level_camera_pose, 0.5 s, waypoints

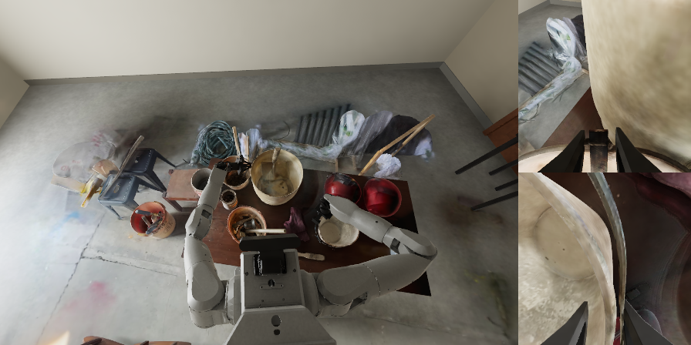R 408 1284 372, 16 98 -14, -69 21 69, 28. L -72 1252 729, 88 38 29, 32 -1 -95, 26. Camera 1450, 0 88 47, 100 0 0
R602821343516598486431521569028 L482813432588538529532499405026

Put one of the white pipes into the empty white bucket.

R602821343515598487430520569032 L482813432588538529532499405028
